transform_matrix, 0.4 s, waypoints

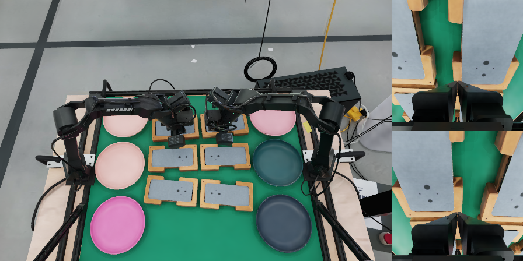R 162 -69 67, -2 38 -92, -100 -5 0, 0. L 155 57 67, 1 -38 -92, 100 6 -1, 0. Camera -274 -6 989, 42 1 -91, -1 -100 -2
right matrix: 0.052 -0.999 -0.017 0.162 -0.923 -0.054 0.381 -0.069 -0.381 -0.004 -0.925 0.067; gripper: 0.000
left matrix: -0.063 0.998 0.012 0.155 0.921 0.063 -0.385 0.057 -0.385 -0.013 -0.923 0.067; gripper: 0.000

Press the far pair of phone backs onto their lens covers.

right matrix: 0.055 -0.998 -0.014 0.179 -0.921 -0.056 0.384 -0.069 -0.385 -0.008 -0.923 0.059
left matrix: -0.061 0.998 0.013 0.171 0.919 0.062 -0.389 0.055 -0.389 -0.012 -0.921 0.060
